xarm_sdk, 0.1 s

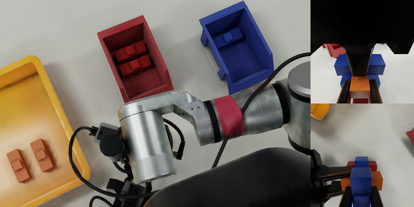R 256 7 89, 0 0 -100, 76 -65 0, 26. L 234 26 52, 75 -63 -19, -65 -76 0, 26. Camera 173 24 1000, 19 -7 -98, -35 -94 0
right.set_servo_cartesian([256.2, 6.7, 89.4, -179.8, 0.1, 49.8])
right.set_gripper_position(455)
left.set_servo_cartesian([234.2, 26.0, 52.3, -179.2, -78.8, -41.1])
left.set_gripper_position(453)

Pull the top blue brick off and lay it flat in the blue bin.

right.set_servo_cartesian([256.1, 6.7, 93.2, -179.7, 0.0, 49.8])
right.set_gripper_position(141)
left.set_servo_cartesian([234.2, 26.1, 52.1, -179.2, -78.8, -41.2])
left.set_gripper_position(155)
